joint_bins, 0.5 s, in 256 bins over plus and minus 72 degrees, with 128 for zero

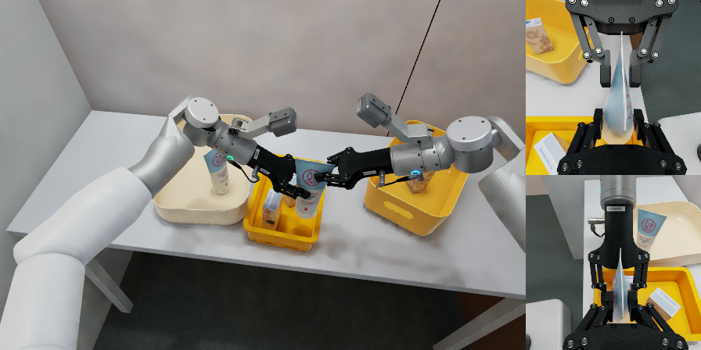R joints 84 50 -76 -77 59 24 60, 514 -80 252, 13 86 -49, 99 -15 1, 17. L joints -83 19 79 -53 -52 15 -72, 518 -56 201, -13 -85 -51, -99 15 0, 36. Camera 69 1 762, 64 5 -76, 8 -100 0

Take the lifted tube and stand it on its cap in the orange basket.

128 128 128 128 128 128 128 38 128 128 128 128 128 128 128 113
